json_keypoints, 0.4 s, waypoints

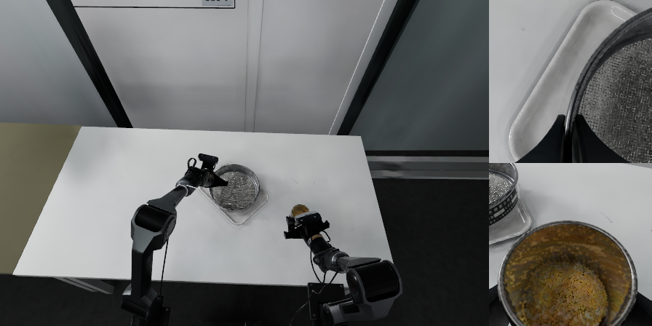R 315 -204 85, 83 24 -51, 29 -96 1, 74. L 478 140 51, 43 -12 -89, -22 -97 2, 6. Camera -93 0 1058, 55 1 -83, 3 -100 2
{"right": {"points": [216.0, -232.9, 146.4, 301.5, -158.7, 84.9, 328.5, -248.7, 85.6]}, "left": {"points": [426.6, 153.9, 157.9, 475.5, 127.4, 50.8, 481.3, 152.4, 50.3]}}

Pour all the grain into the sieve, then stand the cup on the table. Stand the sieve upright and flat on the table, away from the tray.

{"right": {"points": [227.0, -226.6, 176.5, 319.1, -167.9, 120.3, 336.1, -218.6, 120.5]}, "left": {"points": [428.4, 155.3, 180.5, 477.7, 127.7, 74.1, 482.1, 147.2, 73.0]}}
